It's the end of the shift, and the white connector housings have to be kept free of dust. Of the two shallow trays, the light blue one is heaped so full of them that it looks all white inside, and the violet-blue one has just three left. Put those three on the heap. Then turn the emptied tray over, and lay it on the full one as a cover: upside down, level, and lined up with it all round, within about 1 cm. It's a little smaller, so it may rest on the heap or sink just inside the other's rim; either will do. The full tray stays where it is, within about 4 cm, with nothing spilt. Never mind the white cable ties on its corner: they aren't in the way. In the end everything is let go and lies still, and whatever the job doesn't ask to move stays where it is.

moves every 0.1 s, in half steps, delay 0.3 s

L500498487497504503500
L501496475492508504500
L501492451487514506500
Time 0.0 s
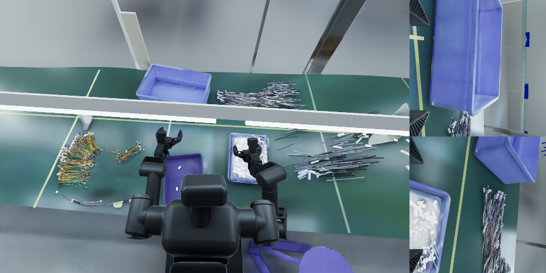C561 R553787397492559580599500510108e572779279 L445789428519528594598498481108e425783285

L498490434483520511500e419482484
L495490454490514509500e428482489
L494492453490514511500
L502496435481518510500
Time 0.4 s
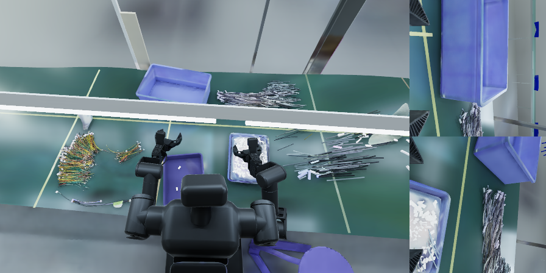C561 R553787397492559580599500510108e572779279 L446788419528538588596499470108e418781284

L496486446487516508500
L496486446488516509500
L497492433483520511500
L497490444486516510500
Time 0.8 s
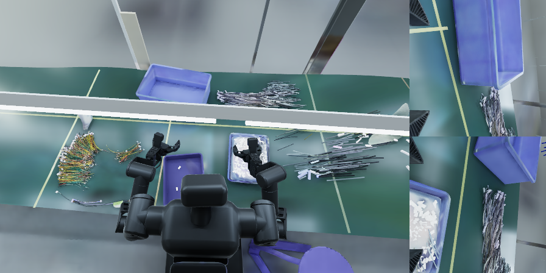C561 R553787397492559580599500510108e572779279 L446786408534548581591502460108e406778283

L496486447488516510500
L500486436485520512500
L495484449488516510500
L497486448487516508500
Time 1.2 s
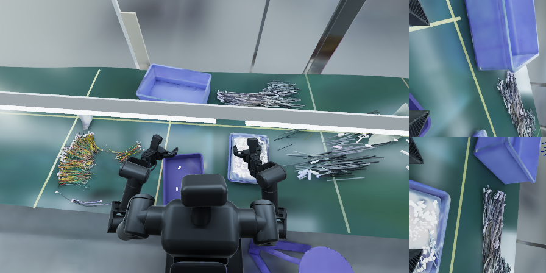C561 R553787397492559580599500510108e572779279 L446786395541560569585502447108e398773284

L499486438483520511500e425438520
L495486449488516510500
L486486444487516512500e417414517
L486486438484518514500
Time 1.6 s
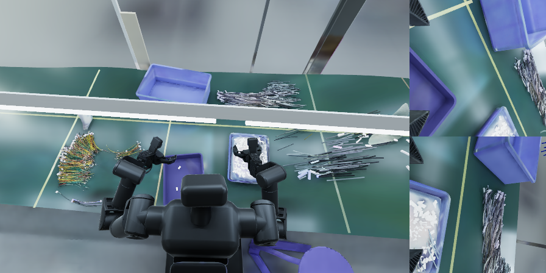C561 R553787397492559580599500510108e572779279 L447784382546569556577501436108e388765287

L487488453488514510500
L490488452488516510500e454428515
L496490441483518511500e454418515
L492492450485516512500
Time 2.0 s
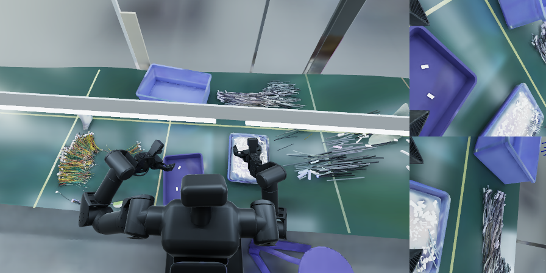C561 R553787397492559580599500510108e572779279 L446782370546578542568499427108e375750290

L495494460488512509500
L496494463491512507500e473434503
L496494471492510505500e472424496
L495500473494508506500
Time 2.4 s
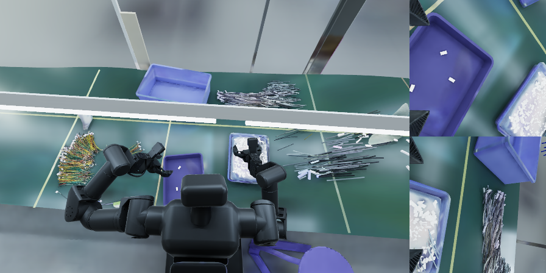C561 R553787397492559580599500510108e572779279 L446780358545585527559494419108e368737293

L500500477494506504500
L502498484497506503500e486444497
L500496487497504503500e486434493
L496502482494504504500
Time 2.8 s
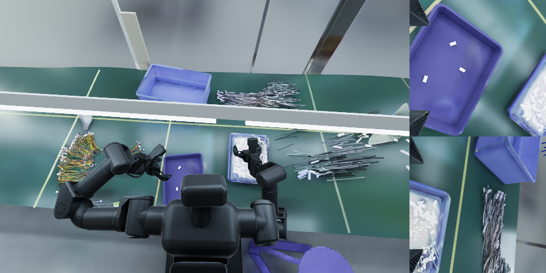C561 R553787397492559580599500510108e572779279 L445780352544588520554492416108e364726293

L499500485495504502500
L500496487497504501500e494442494
L500496489e493440491
L494504494
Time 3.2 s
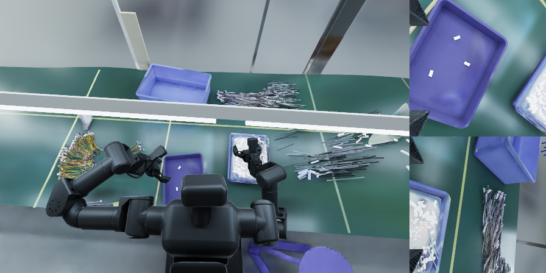C561 R553787397492559580599500510108e572779279 L445779350543589516552491415108e362717292

L500506494
hold
hold
hold
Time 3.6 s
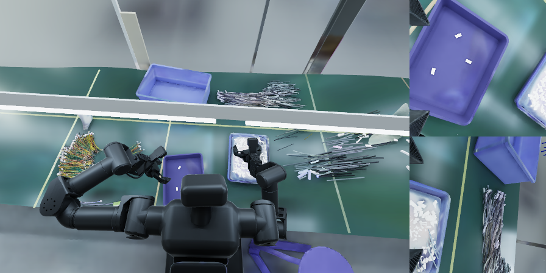C561 R553787397492559580599500510108e572779279 L445779349543589515551490415108e361711291

hold
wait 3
L501510498500504500477e500504500
L503520497502504501477e501522496
L506538494503506497460
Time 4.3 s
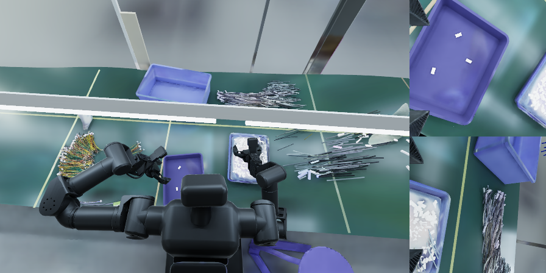C561 R553787397492559580599500510108e572779279 L445779348543589515551490414108e361712291

L507552492504510495470
L516562485505510493460e505554462
L514570479504512495472e500518458
L508556477499510497482
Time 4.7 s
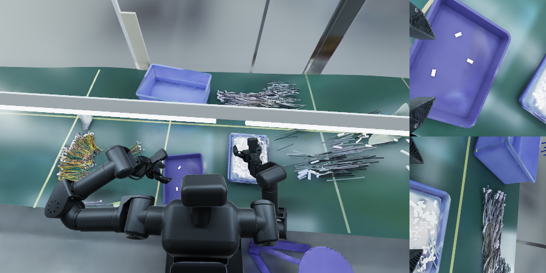C561 R553787397492559580599500510108e572779279 L446786348545588516546492412069e362721288

L507556479499508497493
L507566488505510498500
L505558481499508496500
L505560481499508496500
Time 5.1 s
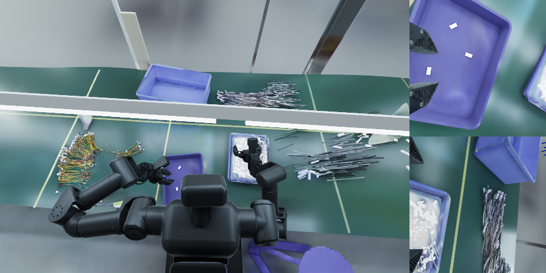C561 R553787397492559580599500510108e572779279 L448797347548586516539496408041e363727282

L503568492503508497500
L499558485498506499500
L497556490500506500500
L500556500505508498500
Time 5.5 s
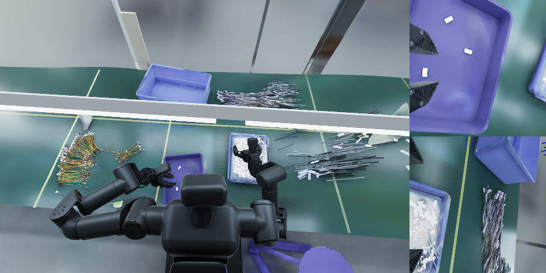C561 R553787397492559580599500510108e572779279 L450810345552584515533497406040e363727280

L499554496503506499500
L501530498
L502522501501502498500
L501524504503504497500
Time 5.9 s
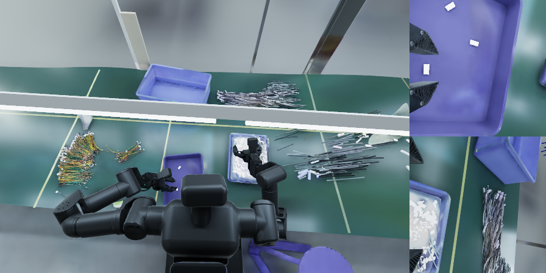C561 R553787397492559580599500510108e572779279 L450821343553583514528498404040e363729281

L497528501
L497522501502502501500
L499518502
L501512503
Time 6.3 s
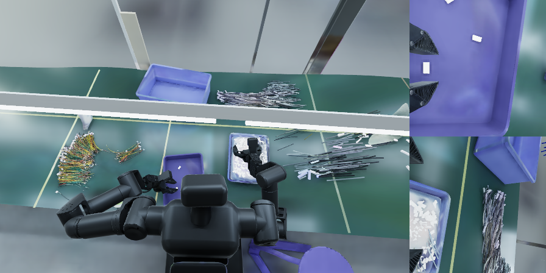C561 R553787397492559580599500510108e572779279 L451826342555582513526498403040e364733279

L499512504503502499500
L499512504
L497516501
L499512502
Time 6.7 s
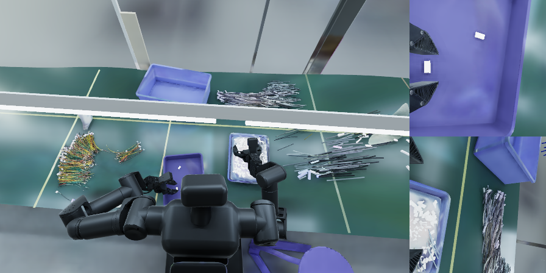C561 R553787397492559580599500510108e572779279 L451828343556582514524500403040e365735279

L497504503
L497500503
L497500503
hold
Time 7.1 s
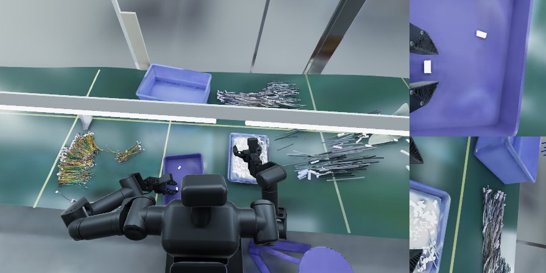C561 R553787397492559580599500510108e572779279 L451830342556582514524500403040e366737278

hold
L499508502
L499512502
L500512500
L499512502
L499514502
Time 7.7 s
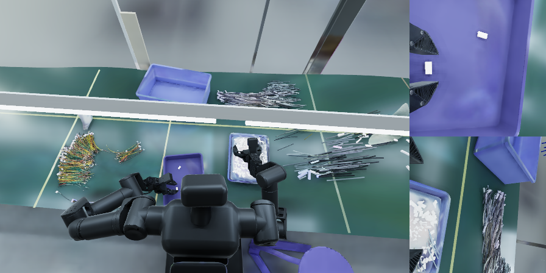C561 R553787397492559580599500510108e572779279 L451832342555582514524500403040e366737278

L501510503
L501508503
L499506502
L499506502
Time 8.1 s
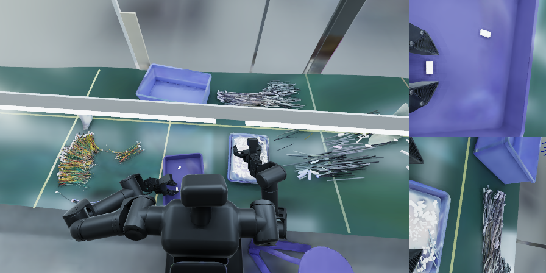C561 R553787397492559580599500510108e572779279 L451834342555582514524500403040e367739277

L499508502
L502508501
L500506500
L500500500
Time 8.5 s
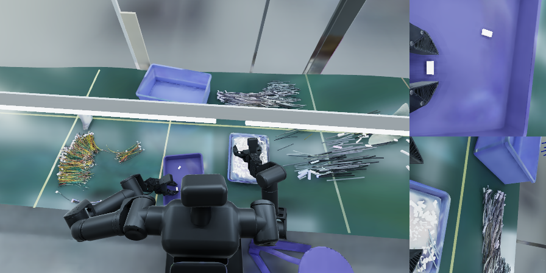C561 R553787397492559580599500510108e572779279 L451836342555582514524500403040e368740277

L500500500
hold
hold
L500498500
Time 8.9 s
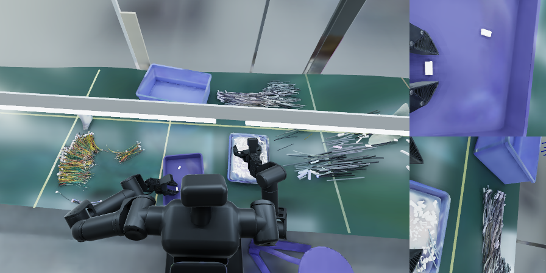C561 R553787397492559580599500510108e572779279 L451836343556582514524500403040e368741277

L500494500
L500496500501500498460
L500498500501500498460
L498502499500500500472
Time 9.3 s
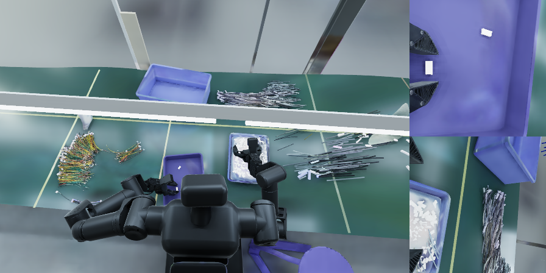C561 R553787397492559580599500510108e572779279 L451835343555582514524500403040e368741277

L498500499499500502482
L498500499499500502482
L500500500500500500482
hold
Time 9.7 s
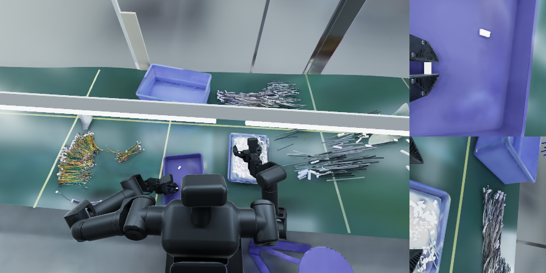C561 R553787397492559580599500510108e572779279 L451835343556582514524500403019e368740277

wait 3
R510494502504496501500 L506490502
R519488500508492501500 L514480503501500498490
R546478497513488498500 L530458511503502492490
R560468498519482500500 L540442514503502491490
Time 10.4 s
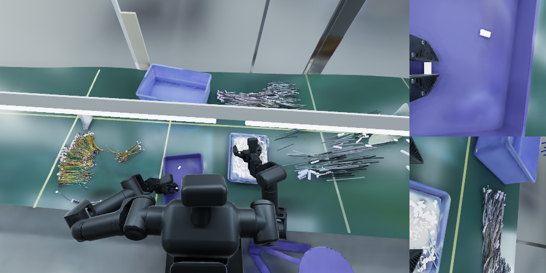C561 R553786397490557581599501512108e576777276 L451835342556582514524500403019e368740277

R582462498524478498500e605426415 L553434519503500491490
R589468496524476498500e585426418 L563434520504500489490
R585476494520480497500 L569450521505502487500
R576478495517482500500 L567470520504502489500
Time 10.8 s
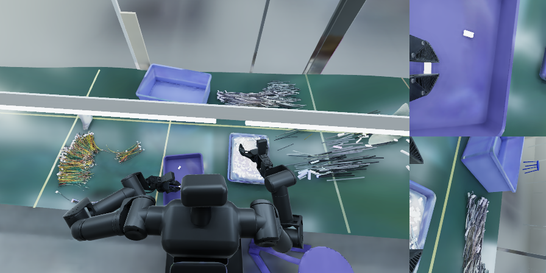C561 R563777398477543587597500526108e589770266 L459825344560579514524499403002e368742278

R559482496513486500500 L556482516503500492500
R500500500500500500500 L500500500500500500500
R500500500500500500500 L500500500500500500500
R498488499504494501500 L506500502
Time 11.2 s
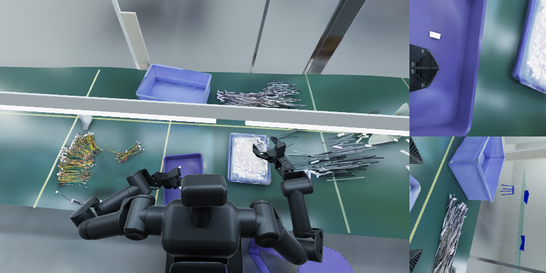C561 R577770398464531588592495540108e598761256 L471818348565574515523500403000e371747280

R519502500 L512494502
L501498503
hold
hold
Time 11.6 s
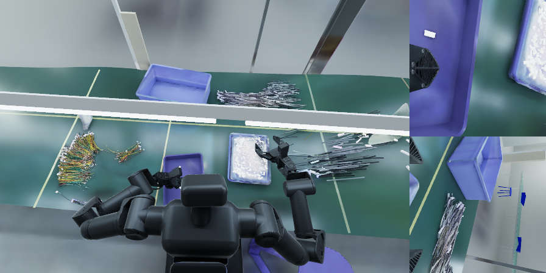C561 R576770398464531588592495540108e599760256 L471819347565574515523499403000e372749280

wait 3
L494504500499500504540
L486508497498500510540
L475518493495500519539
L469522491494500523520
L479514494496500516509
L483510494497500514506
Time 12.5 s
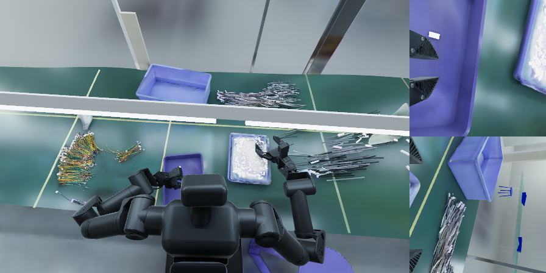C561 R577771398464531588592495540108e599760256 L468821347559580514524499403039e372749282

L481512493497500514500
L485510495498500512500
L487510495497500509500
L491508495497500508500
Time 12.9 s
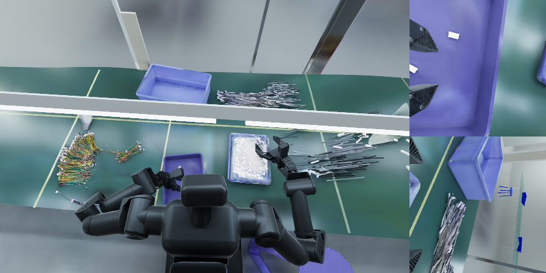C561 R577771398464531588592495540108e599760256 L463824346549586512524500403049e373750285

L492506497500500506500
L493504495498500506500
L489506496497500508500
L491506497499500508500
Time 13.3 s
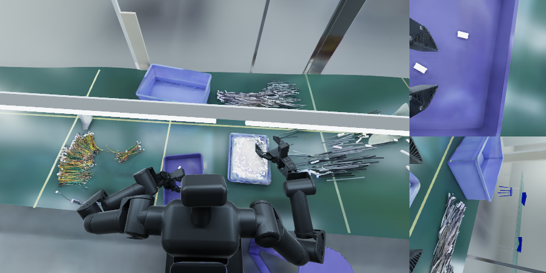C561 R577771398464531588592495540108e599760256 L461826345544589511525500403050e374751287

L495504496
hold
hold
hold
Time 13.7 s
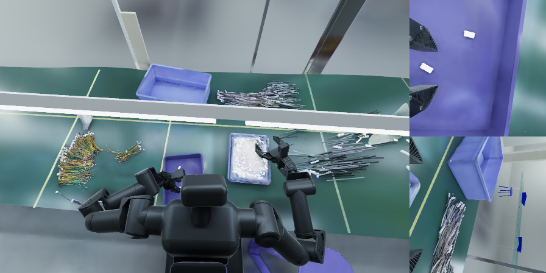C561 R577771398464531588592495540108e599760256 L459827344540591511525500403050e374751289

L498506499499516497495
L498512499499532497495
L489520502500534500491
L494518500501534498494
L491518501499536497491
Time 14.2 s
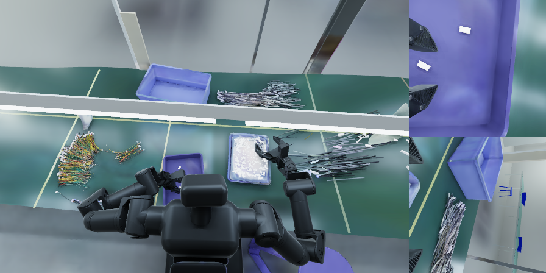C561 R577771398464531588592495540108e599760256 L459828344542591505513500401047e373748291

L491518501499536497493
L492520504501532498491
L493518502501532498493
L495512502500520500500
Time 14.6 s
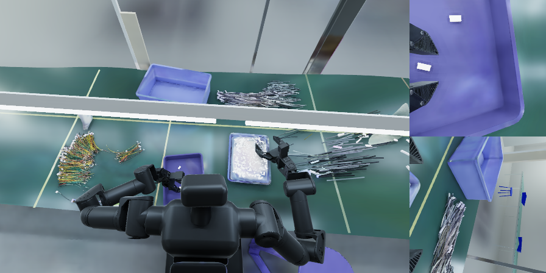C561 R577771398464531588592495540108e599760256 L459831344544589494486500401037e372745294

L496510505
L502510501
L500510500
L500508500
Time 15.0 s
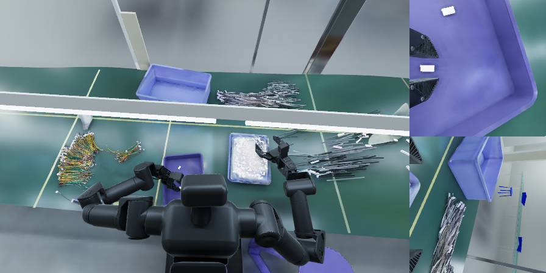C561 R577771398464531588592495540108e599760256 L458834344543589487471500404030e373746296

L498504499500500500470
L498502499498500499470
L498502499498500499480
L498502499500500500493
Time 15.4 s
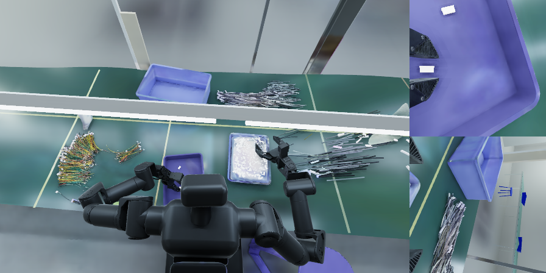C561 R577771398464531588592495540108e599760256 L458835344543589487471500404020e373746297

L498502499500500500493
L498502499500500500493
hold
hold
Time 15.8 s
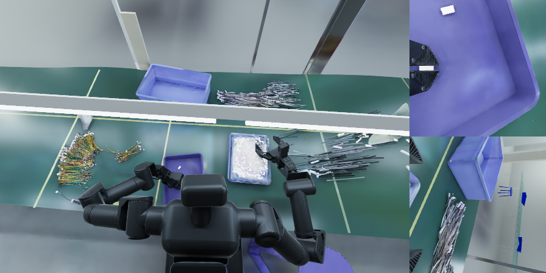C561 R577771398464531588592495540108e599760256 L458835344544589487471501404008e373746297

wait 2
L504494499499498497493
L512484502499496496493
L527464508501494492493
L541446510500492487493
L552436515499488485493
L558434517500488483493
L569448516502490482493
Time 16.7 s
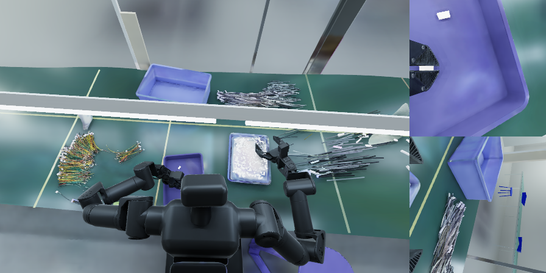C561 R577771398464531588592495540108e599760256 L463829345549586488476501403008e373746296

L570464517502488484493
L550478508500492489493
L552486510500494489493
L566492517498492487493
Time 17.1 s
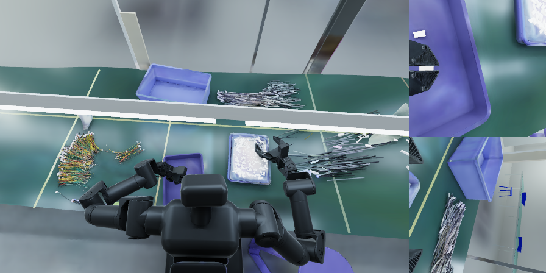C561 R577771398464531588592495540108e599760256 L475820348559580494486503401008e375749297

L558492515500492487493
L558494515500492487493
L567496516498490487493
L558496510500492489493
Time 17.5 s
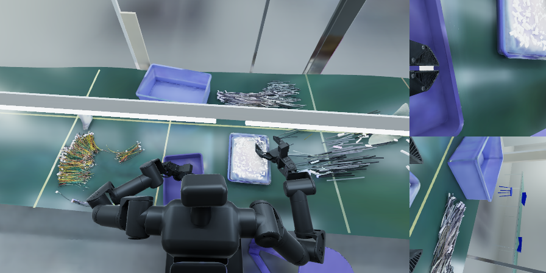C561 R577771398464531588592495540108e599760256 L485818351565576497491504400008e381756298

L558496510500492489493
L567496516498490487493
L558496510498494489493
L557498512498494489493
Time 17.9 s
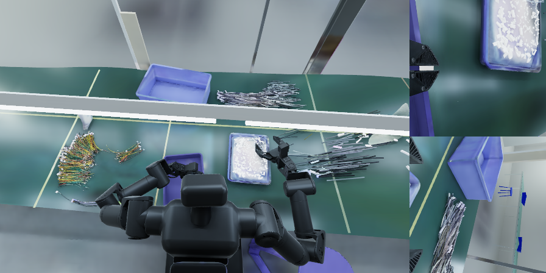C561 R577771398464531588592495540108e599760256 L497818354571570502499504400008e388763299

L566496517500490487493
L560494511500492487493
L558496510500492487493
L566496517500490487493
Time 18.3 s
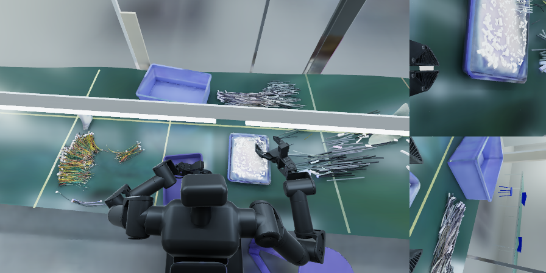C561 R577771398464531588592495540108e599760256 L510818358577564506506503400008e396769300

L558494510498494489493
L558494510498494489493
L566496517500490487493
L560494511500492487493
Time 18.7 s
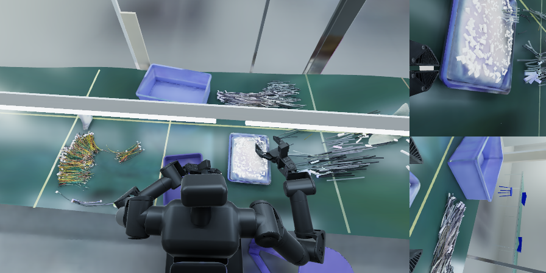C561 R577771398464531588592495540108e599760256 L521818360581558510511502401008e405774299

L556502510500494489493
L557508514499494491493
L554508511499496491493
L543508511502498494493
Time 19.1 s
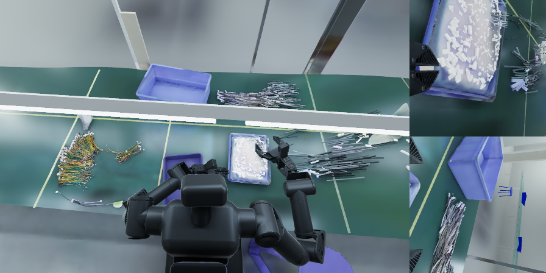C561 R577771398464531588592495540108e599760256 L532818364584551516518501402008e414778299

L532508512
L526504509501498498493
L522502510
L519500507
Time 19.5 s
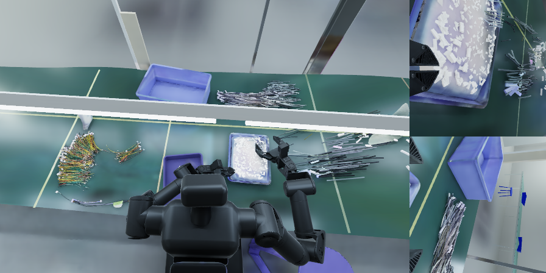C561 R577771398464531588592495540108e599760256 L541822365586548517520499402008e421780299

L515498505
L514498507e500494519
L514500507e499494521
L512500509
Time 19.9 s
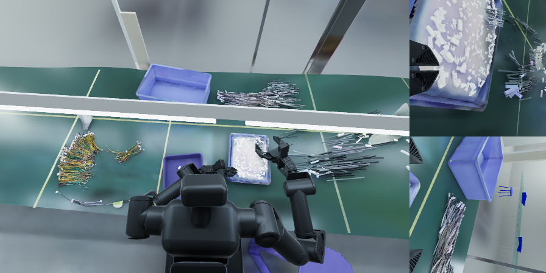C561 R577771398464531588592495540108e599760256 L544823366586548518521499402008e424780301

L513500505501500496493
L509498503501500496514
L504498501500500500514e497496508
L502496501500500500511
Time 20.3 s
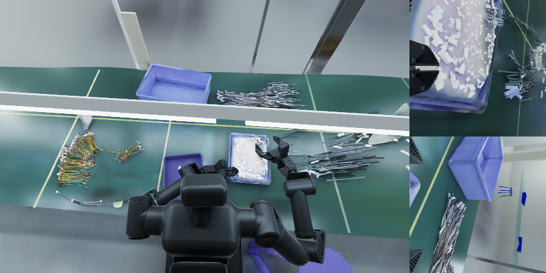C561 R577771398464531588592495540108e599760256 L547824367586547518521499402008e425779303

L501492503
L503490503
L506490502
L504492501
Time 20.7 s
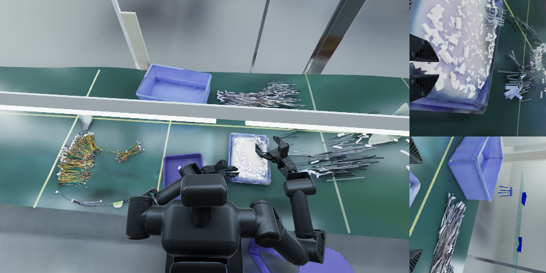C561 R577771398464531588592495540108e599760256 L546825367586548519522499402020e425779303

L502494501
hold
hold
hold
